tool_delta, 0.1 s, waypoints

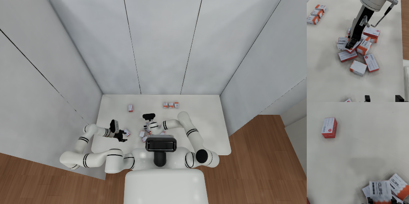R -74 1309 509, -18 90 39, 98 12 17, 33. L -254 1237 398, 53 84 12, 21 0 -98, 49. Camera 1396, -2 87 50, 100 2 0

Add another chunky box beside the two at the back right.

R523543506501500497488 L499500500500500500501
